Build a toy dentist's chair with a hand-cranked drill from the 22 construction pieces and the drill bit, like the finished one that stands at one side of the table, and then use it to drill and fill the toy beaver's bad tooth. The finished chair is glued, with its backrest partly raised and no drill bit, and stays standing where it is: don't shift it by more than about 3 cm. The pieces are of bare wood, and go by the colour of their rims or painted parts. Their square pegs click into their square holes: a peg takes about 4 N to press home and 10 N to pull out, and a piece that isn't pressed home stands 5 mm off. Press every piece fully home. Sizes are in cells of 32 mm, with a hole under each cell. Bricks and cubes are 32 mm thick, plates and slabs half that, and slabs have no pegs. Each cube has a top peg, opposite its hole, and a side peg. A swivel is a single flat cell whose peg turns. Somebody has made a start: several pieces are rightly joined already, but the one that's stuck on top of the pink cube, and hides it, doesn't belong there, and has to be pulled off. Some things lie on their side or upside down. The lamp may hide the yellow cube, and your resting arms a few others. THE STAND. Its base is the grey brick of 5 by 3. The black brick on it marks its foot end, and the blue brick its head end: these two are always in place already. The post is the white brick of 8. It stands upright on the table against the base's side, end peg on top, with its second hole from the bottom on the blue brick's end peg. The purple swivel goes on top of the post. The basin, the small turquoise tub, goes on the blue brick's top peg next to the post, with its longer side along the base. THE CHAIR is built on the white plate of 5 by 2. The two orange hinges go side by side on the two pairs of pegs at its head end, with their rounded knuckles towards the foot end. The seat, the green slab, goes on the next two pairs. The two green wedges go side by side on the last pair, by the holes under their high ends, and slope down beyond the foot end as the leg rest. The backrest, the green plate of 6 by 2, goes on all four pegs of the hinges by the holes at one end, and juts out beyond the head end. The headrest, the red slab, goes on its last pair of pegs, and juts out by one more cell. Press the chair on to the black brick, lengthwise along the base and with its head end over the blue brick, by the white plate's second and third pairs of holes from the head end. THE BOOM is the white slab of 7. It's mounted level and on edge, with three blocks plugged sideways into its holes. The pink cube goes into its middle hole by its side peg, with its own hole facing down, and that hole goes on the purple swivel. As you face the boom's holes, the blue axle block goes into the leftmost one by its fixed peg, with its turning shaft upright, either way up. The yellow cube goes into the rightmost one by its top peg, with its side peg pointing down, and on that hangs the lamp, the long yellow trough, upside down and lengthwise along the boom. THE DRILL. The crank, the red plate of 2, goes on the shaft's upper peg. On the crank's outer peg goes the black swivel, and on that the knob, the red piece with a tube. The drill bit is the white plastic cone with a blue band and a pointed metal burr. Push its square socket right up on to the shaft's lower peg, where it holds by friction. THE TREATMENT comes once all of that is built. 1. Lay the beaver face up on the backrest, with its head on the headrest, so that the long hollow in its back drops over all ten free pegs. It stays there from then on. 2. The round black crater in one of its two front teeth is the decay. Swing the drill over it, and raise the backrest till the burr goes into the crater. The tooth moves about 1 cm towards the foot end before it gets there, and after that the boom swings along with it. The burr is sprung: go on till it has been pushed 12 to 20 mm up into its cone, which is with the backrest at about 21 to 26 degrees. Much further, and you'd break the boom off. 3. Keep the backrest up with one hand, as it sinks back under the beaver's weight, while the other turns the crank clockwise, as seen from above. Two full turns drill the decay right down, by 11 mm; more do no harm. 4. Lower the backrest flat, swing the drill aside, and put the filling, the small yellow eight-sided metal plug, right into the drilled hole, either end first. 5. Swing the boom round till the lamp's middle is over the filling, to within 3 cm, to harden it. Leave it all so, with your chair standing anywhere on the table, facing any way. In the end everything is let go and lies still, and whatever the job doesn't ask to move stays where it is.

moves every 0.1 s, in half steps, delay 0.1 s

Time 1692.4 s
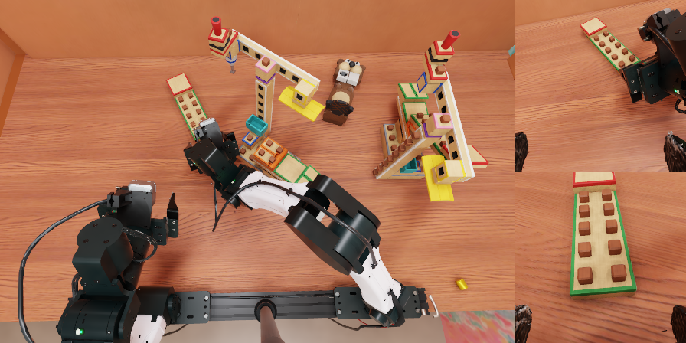C570 R465686344464551578591503540083 L447645293498552586599514494089

R484510519503490494500 L513526508494498477500
R484508519502492498500 L513526507493500480500
R484508521502492498500 L511526506493500484500
R486512520502494498500 L513526507493502484500
